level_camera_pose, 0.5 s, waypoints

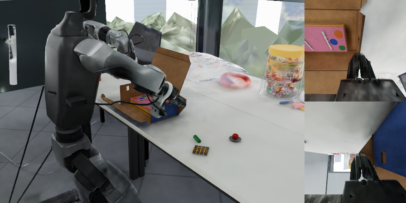R 104 417 1016, 65 63 42, -55 1 84, 3. L -69 407 1204, 20 97 14, -57 0 82, 2. Camera 479, 0 37 93, 100 1 0
R526604504565563542445501584003 L483602551520597514443500582002

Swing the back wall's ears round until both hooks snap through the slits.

R526605504565564542445501583022 L482602551520597514443500582030
